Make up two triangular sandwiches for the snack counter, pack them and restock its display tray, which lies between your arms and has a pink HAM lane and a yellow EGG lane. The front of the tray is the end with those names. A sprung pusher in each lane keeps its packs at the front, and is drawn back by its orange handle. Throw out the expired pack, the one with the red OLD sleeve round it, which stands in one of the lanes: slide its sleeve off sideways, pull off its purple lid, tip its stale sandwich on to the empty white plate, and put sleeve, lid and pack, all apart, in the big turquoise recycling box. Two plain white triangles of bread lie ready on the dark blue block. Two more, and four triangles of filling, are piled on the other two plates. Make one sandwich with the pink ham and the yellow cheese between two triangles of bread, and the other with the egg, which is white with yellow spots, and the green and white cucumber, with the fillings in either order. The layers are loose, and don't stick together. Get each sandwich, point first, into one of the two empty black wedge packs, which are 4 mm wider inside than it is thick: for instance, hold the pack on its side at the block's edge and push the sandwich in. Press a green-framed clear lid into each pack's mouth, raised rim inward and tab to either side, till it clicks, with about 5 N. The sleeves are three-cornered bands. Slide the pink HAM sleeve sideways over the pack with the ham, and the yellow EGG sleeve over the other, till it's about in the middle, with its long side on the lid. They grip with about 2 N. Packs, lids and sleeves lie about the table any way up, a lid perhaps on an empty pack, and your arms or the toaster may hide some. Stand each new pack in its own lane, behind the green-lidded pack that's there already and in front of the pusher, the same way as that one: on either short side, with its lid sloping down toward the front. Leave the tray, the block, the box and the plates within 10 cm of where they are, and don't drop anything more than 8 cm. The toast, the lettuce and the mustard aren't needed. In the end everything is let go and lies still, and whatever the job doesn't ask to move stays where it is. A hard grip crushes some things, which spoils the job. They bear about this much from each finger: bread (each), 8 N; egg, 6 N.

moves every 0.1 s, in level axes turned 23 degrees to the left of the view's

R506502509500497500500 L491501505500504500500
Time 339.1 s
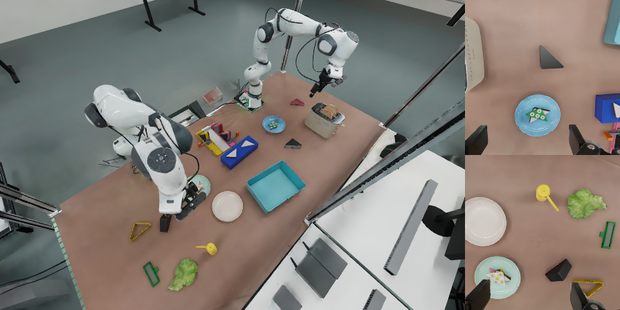C544 R400648409493600503408495460083e368594520 L639653503488599509405492469084e614595611

R511504518500493500500 L481503510499507500500
R524507539500485499500 L459506522498516500500
R535509558500479498500 L441508534497523499500
R543510576499474498500 L425508545495529499500
R547511588499471497500 L418509553494532499500
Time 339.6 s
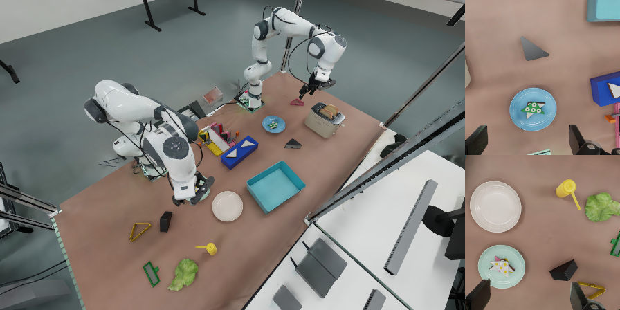C544 R412652422491600504419495442083e368593528 L622656508490599512401491490084e610593618

R547512593498470496500 L417510558494533499500
R546514594499470495500 L418512559494534499500
R544516592499470495500 L419513558493534500500
R544517589499470495500 L419514555493534500500
R544517587499469496500 L419514554493534500500
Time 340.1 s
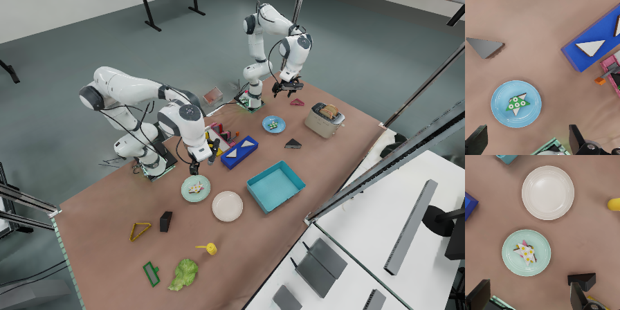C544 R431657454493600502447498415083e363591548 L590660527496599510406493533084e604593638

R545517586499469496500 L420514553494534501500
R545516585499469495500 L420514552494534501500
R545516584500470495500 L421513551494534501500
R545515583500470495500 L421513550494534501500
R545515582500470495500 L421512549494534501500
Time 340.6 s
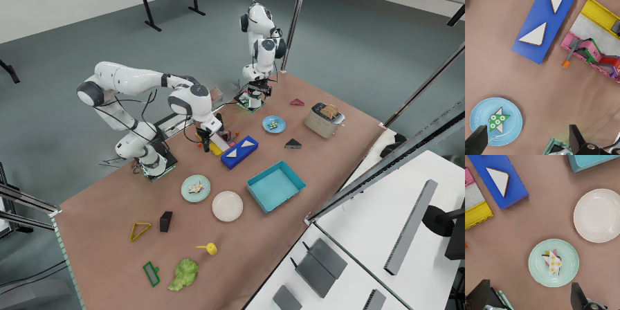C544 R450663485495600500484499401083e358592558 L558665544501600506428496569084e604595650

R546514582500470495500 L425511547495532501500
R546514581500470495500 L429510544495531501500
R540512571501473495500 L445507535496525502500
R534510561501476496500 L458505526497520502500
R523506541501484497500 L477502515499512502500
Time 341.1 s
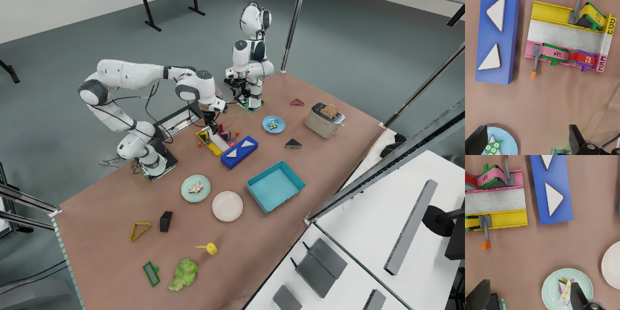C544 R465668513497600498518499402083e356593561 L534669559503600501454501589084e605596653

R516504525502490497500 L489501506500507502500
R510502512502494497500 L496500502500504503500
R507502505503497497500 L497500500500503503500
R506502504503498498500 L497500501500502503500
R506502504503499498500 L498500501500502502500
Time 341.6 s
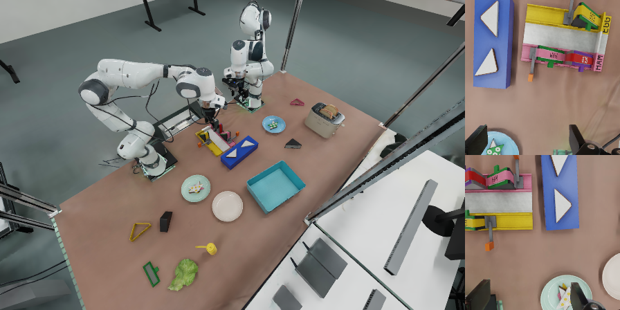C544 R467669516498600498524498403083e356593561 L532669559502600500457501590084e605596653

R506501504503499498500
R506501504502499498500
R504500502
R503500501
hold
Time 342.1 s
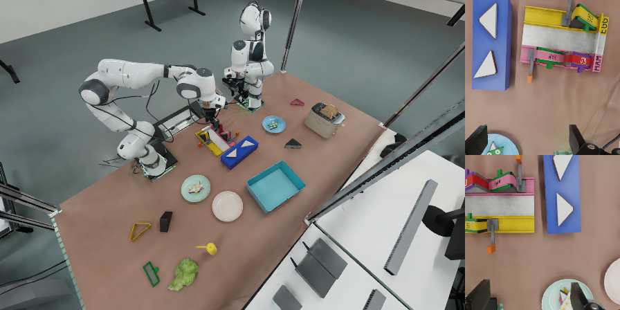C544 R469669517499600499525500403083e356593561 L532669559501600501458500591084e605596653

hold
hold
hold
hold
hold
L498492506499498496462
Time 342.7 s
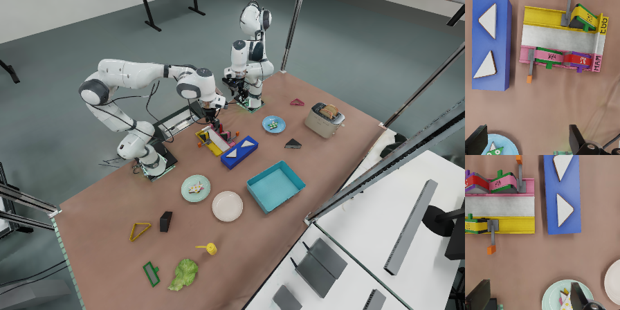C544 R469669517500600500525500403083e356593560 L532669560501600500458500591084e605596654

L495485510499497491462
L490466521496494482463
L486448527493492473479
L480438531487492469494
L474436529483494469500
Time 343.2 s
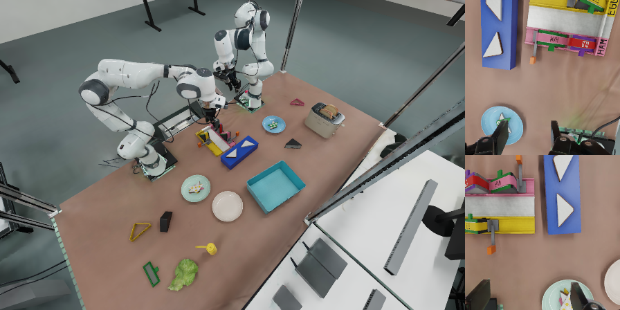C544 R469669517500600500525500403083e356593560 L529656572524597492457519588046e603596655

L470452527478497474500
L469467526475500478500
L470490524474504485500
L473506524474506490500
L478530520478508495500
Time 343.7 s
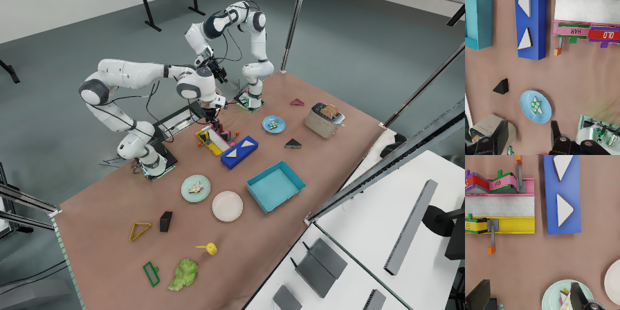C544 R469669517500600500525500403083e356593560 L518650586543582462470553579046e598597656

L482550515480509499500
L489570508483508501500
L495580504484507502500
L498585501486506503500
L497586501487506503500
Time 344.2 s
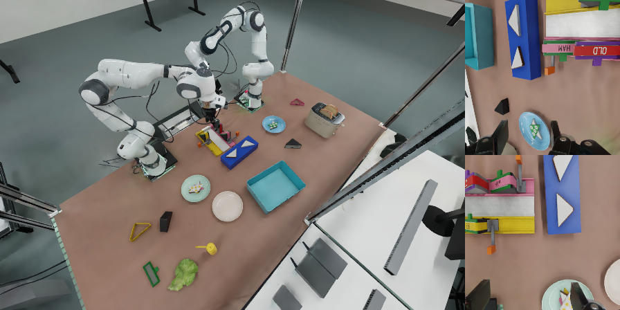C544 R469669517500600500525500403083e356593560 L513679593536576446476564573046e600599662

L496586501489506504500
L493586502490506504500
L490588503493506505500
L487591504495506505500
L484589506498506506500
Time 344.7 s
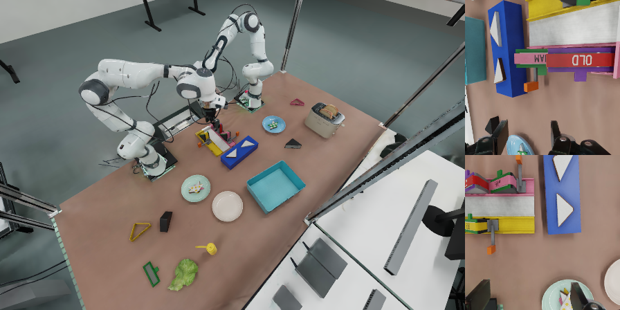C544 R469669517500600500525500403083e356593560 L514713595529569434480572566046e593601664

L482585509500506506500
L482565509501505506500
L482547507500504505500
L482522503498503505500
L481507502497502504500
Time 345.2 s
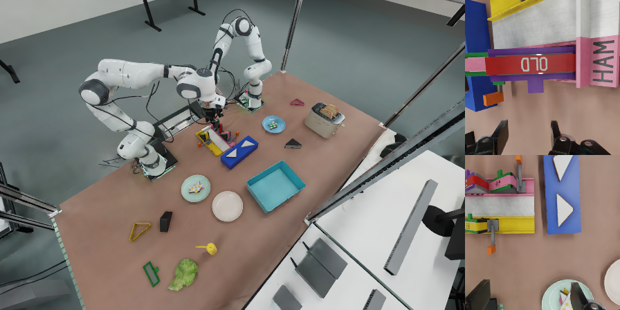C544 R469669517500600500525500403083e356593560 L514737596524571434481570569046e581605664

L481499503497501504500
L481497505498500504500
L481496505499500505500
L481496505499500505500
L483496504499500504500
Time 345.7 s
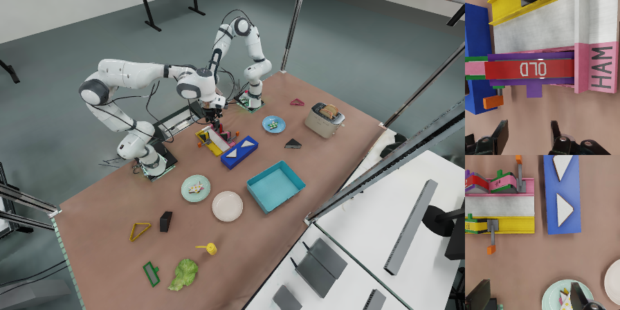C544 R469669517500600500525500403083e356593561 L512737597522571433480570568046e580606665

L487497503
L492498501
L497498499
L501499499
L502499499
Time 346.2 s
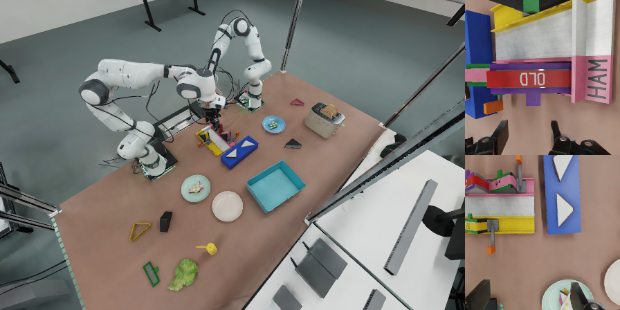C544 R469669517500600500525500403083e356593561 L508736597521571432479571568046e579607666

L502499500
L502500500
L502500500
L502500500
L502500500
L502500500
L502500500
L502500500
L500503497
L497506493
L495515484
L491522476
L491527473
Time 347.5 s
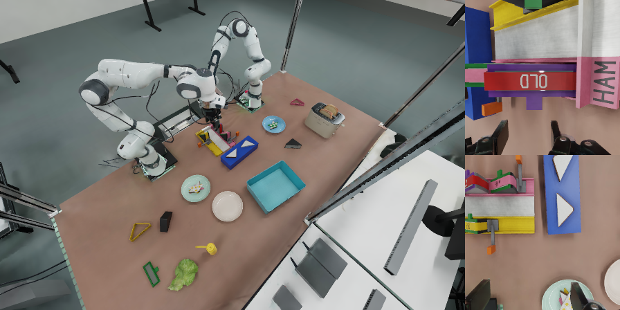C544 R469669517500600500525500403083e356593561 L509739593522571433478571567046e576608666

L492527472
L493521479
L493515486
L492508494
L491504500
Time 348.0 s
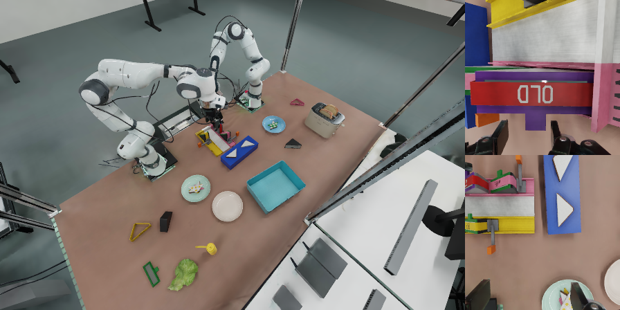C544 R469669517500600500525500403083e356593561 L510746586523569432477572566046e569614668

L490502502502503500500
L490502503502502500500
L491502502502502500500
L492502502502502500500
L493502501501502500460
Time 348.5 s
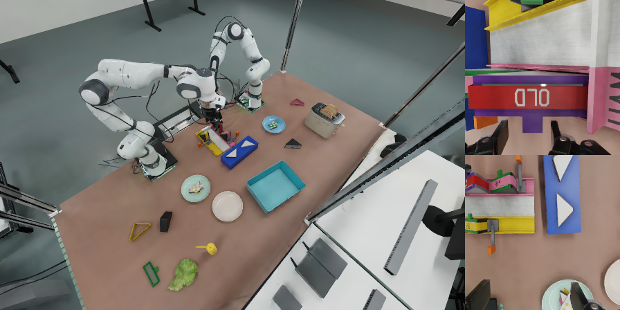C544 R469669517500600500525500403083e356593561 L508746586522570432478571567046e569614669

L495502500501502500460
L497501499500501500460
L499501499500500500470
L500500499500500500479
L500500499500500500479
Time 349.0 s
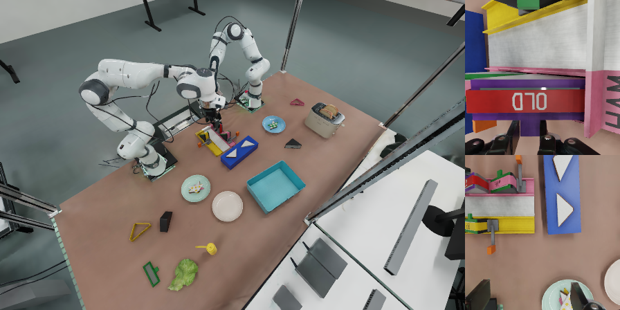C544 R469669517500600500525500403083e357593560 L507746586521571432479571567022e568614669

L500500499500500500479
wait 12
R506505495505502498500 L500494499
R513510490511504497500 L500488499
R528523479522508494500 L500472499
R541534471533512492500 L501457500
R554544461542515490500 L502440502
R563549455547517489500 L503430506
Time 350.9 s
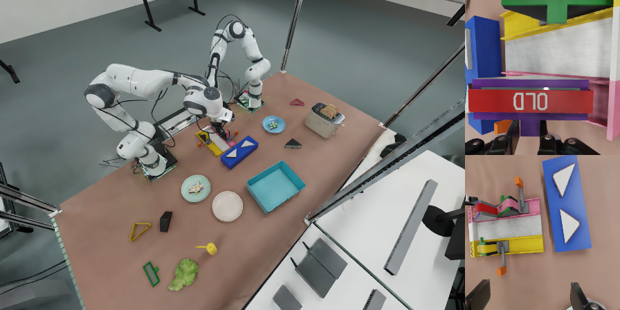C544 R477677509510596527514525404083e366592548 L505735583520568430478573565022e573612669

R570551452550517489500 L507430509503499499490
R573551452550517489500 L512436510505499499490
R573550453549517489500 L518451492508495501490
R571547456550516489500 L522464475509492504490
R565540460546514489500 L528481449510488507490
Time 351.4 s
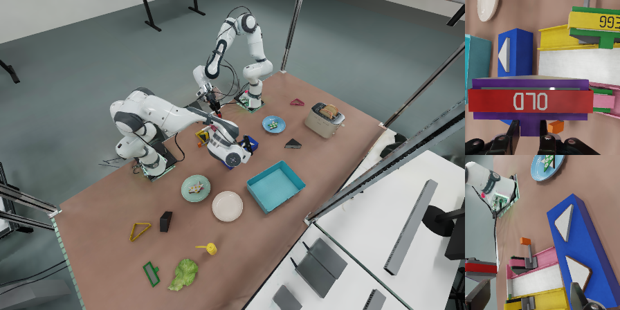C544 R499696491535562570502574433083e388603512 L504710578518571432469569565022e588602663

R560535463542513489500 L532494431510485510490
R546524473532509492500 L534506421512483512490
R535514484523506494500 L533512418513482513490
R523503496514502497500 L531515416513482514490
R516495504508500498500 L527516417514482515490
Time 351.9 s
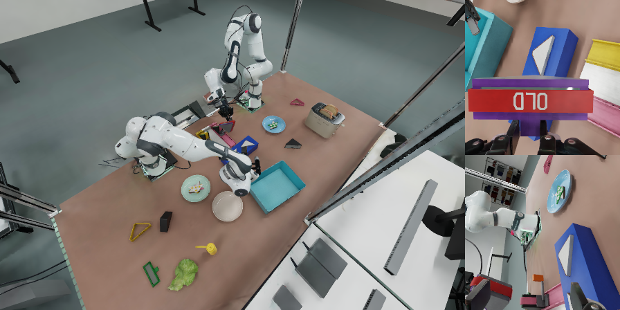C544 R512707480549535580504591459083e398621491 L514703545517579442442556560022e588598650

R510491508505499499500 L522515418514482516490
R507492509504500500500 L518515418515482517490
R505495509504500501500 L515515419515482517490
R503497509505500501500 L513517420515481518490
R502499508504500502500 L508520433514483517490
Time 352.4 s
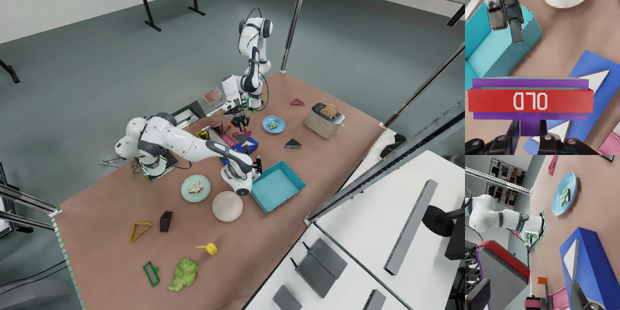C544 R514704481549532581505592460083e399622491 L523697510510587451421536549022e592594623

R502501506503500502500 L505524446514485515490
R502503504 L501527470512490509490
R501503503 L498527489510493504490
R501503501 L497527504507496500490
R500502499 L498525511506497498490
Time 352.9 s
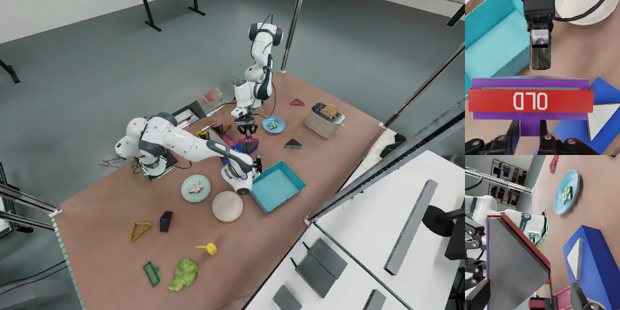C544 R514704482548531582504593463083e399623491 L524698495501591459413521544022e599597605

R500501498 L499525514505497497490
R500500498 L499525514505497497490
R500500498 L500525514505497497490
R500500498 L501525513505497497490
R500500498 L499523512505498498490
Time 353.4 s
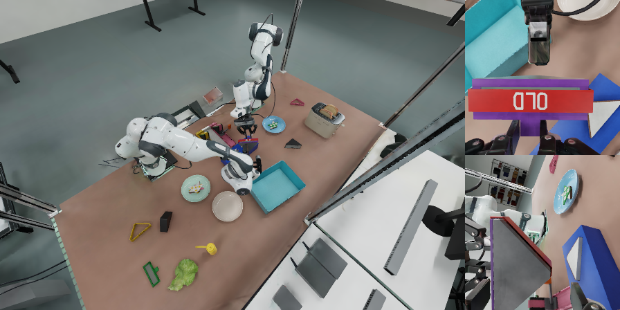C544 R514704482548531582504593463083e399623491 L524700497504591460413523543022e599597604

L498520508504499500490
L498514504
L500507501
hold
L501497498
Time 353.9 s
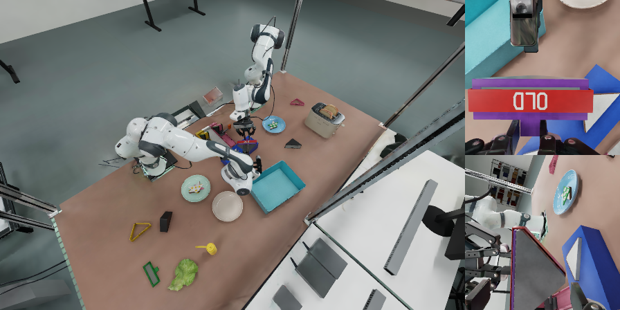C544 R514704482548531582504593463083e399623490 L524705499504593464412521543022e600598600

L501494498
L501494498
L502495498
L502496499
L502497499
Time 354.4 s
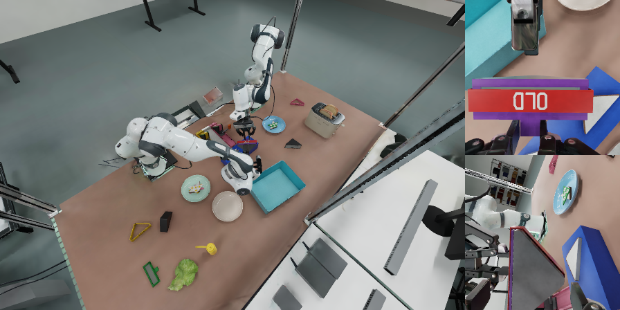C544 R514704482548531582504593462083e399623491 L523705499504593463412521543022e600598600

L502497500
L502497500
L502498500
L502499500
L502501501
L502502501
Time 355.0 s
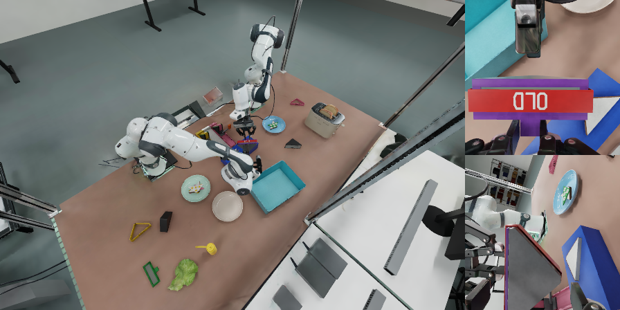C544 R514704482548531582504593462083e399623491 L524703498504592462412522543022e600598601

L502503502
L501503502
L501502502
hold
hold
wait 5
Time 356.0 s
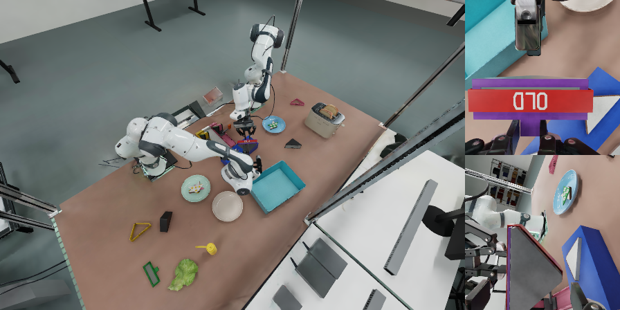C544 R514704482548531582504593462083e400623491 L524704499505592462412522543022e600598602

R501501503
R503502505
R506504509501501500500
R509506513
R509507512502501500500
R508509511
R506509506
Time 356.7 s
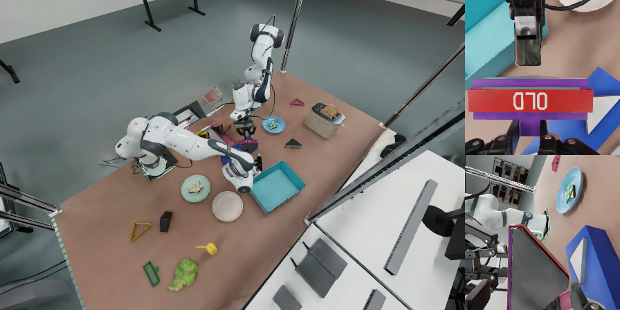C544 R516705486547530583504593464083e401623491 L524704499505592462412522543022e600598602

R504507503
R503506501
R503505500
R503505500
R503505500
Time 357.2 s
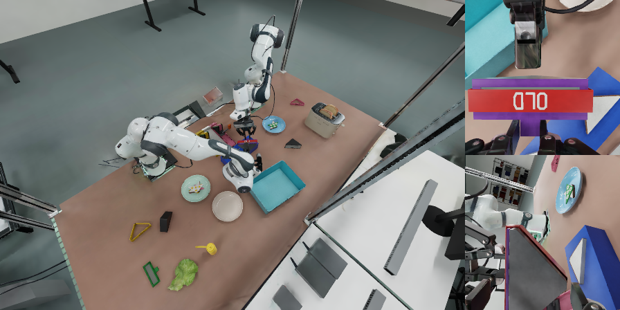C544 R517705486547530583504593464083e401623491 L524704499504593462412521542022e600598602

R502504501
R501503502
R500501502
hold
hold
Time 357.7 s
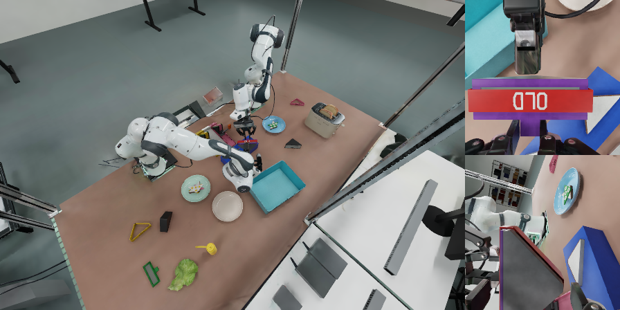C544 R517707486548530582503593464083e401624491 L524704499504593462412521543022e600598602

R499498499
R499498499
R499499499
hold
hold
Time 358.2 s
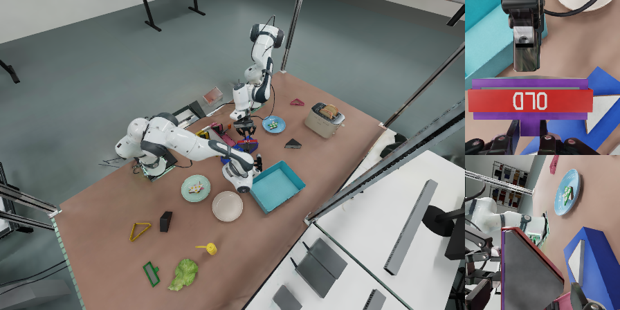C544 R517706486549530582503593464083e401624491 L524704499504593462412521543022e600598602

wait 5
R499500501
R500500502
R500501503
R500501504
R502501505
R503502506
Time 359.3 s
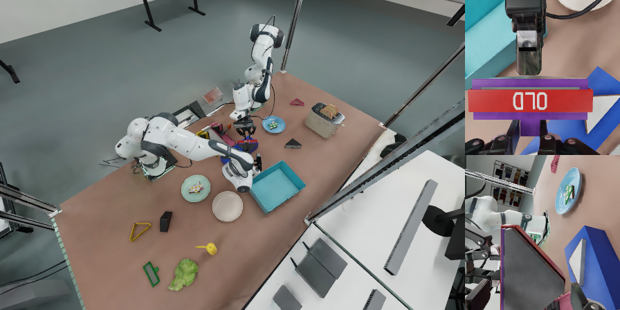C544 R517707487548529583504593465083e401624491 L524704499504593462412521543022e600598602

R505503509
R507504510
R508504512
R509505512
R508504511
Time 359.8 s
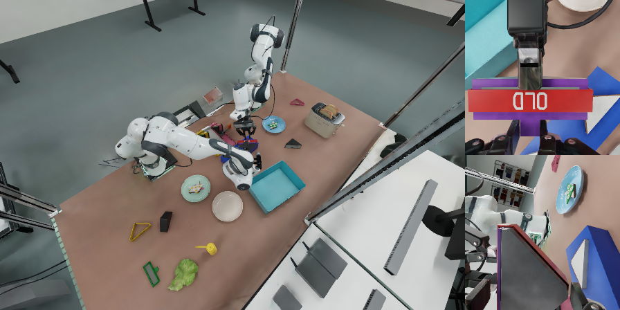C544 R519708491548529583504594465083e401623491 L524704499504593462412521543022e600598602

R507504509
R506503505
R504502503
R503501501
R503501501
R503501501
R503501501
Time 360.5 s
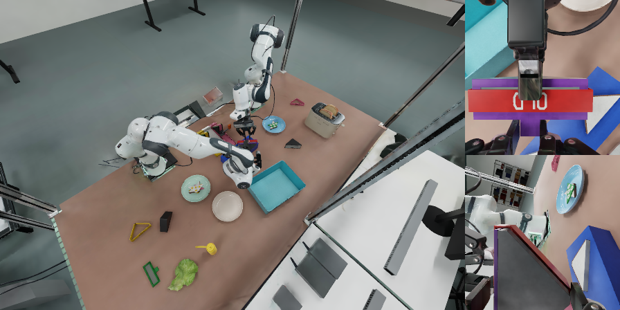C544 R520708492548529583504594465083e402623492 L524704499504593462412521543022e600598602

R502501501
R502501501
hold
hold
R499501498
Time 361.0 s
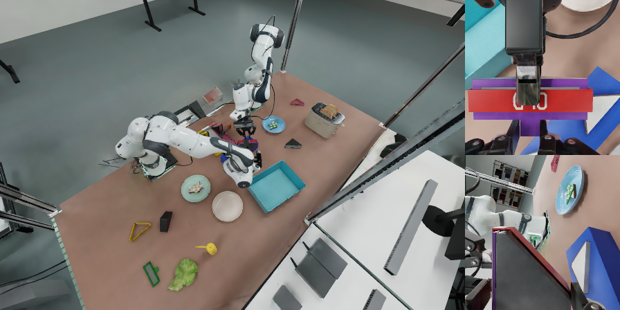C544 R521709493549530582504593464083e402623492 L524704499504593462412521543022e600598602

R498500498
R499499499
hold
hold
hold
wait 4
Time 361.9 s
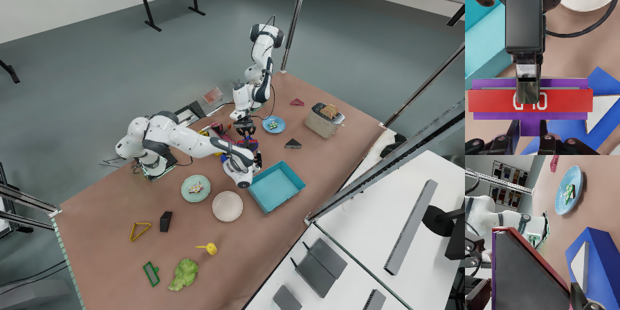C544 R521709492549530582504593464083e402623492 L524704499504593462412521543022e600598602

hold
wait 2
R499500500501500501460
R499500500501500501460
R499500500501500501460
R499500501501500501460
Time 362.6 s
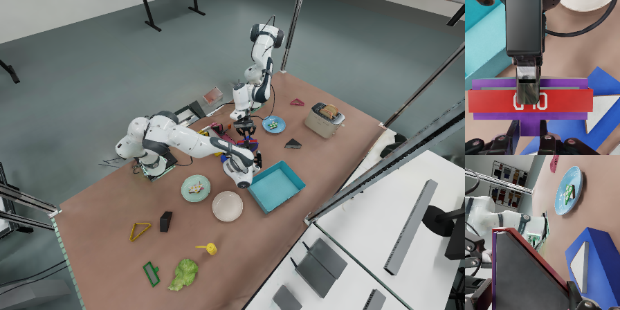C544 R521709492549530582503593464076e402623493 L524704499504593463412521543022e600598602

R499500501501500501460
R499500501501500501460
hold
hold
hold
hold
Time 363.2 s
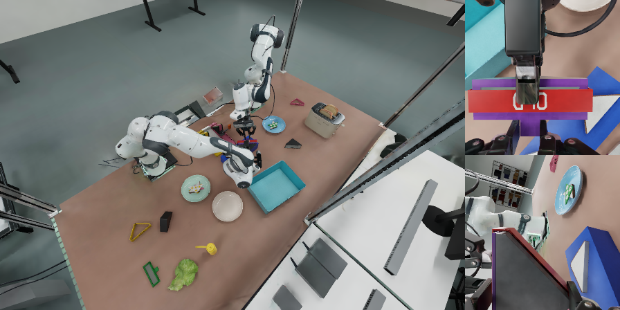C544 R520709492549530582503593464076e402623492 L524704499504593463412521543022e600598602

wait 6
R499500499 L501500500
R498499497 L502501501
R496498494 L503501503
R494496490 L504502504
R492495486 L506503507
R490494481 L508504509
R488491475 L512506514
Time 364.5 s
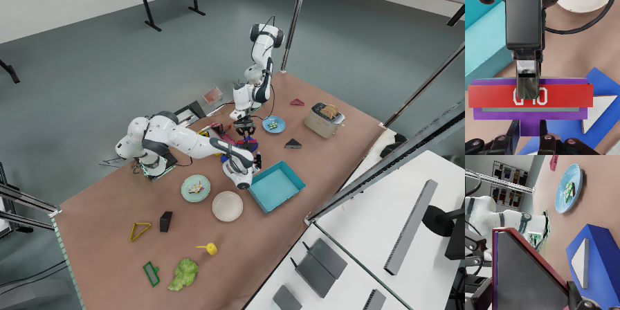C544 R519708491548529583502594466076e402623492 L523704499502593463412520543022e599597603

R486489471 L515507519
R486489469 L518508522
R486489469 L520509524500499497490
R489491475 L517508520499500497490
R493495483497499500490 L510503513
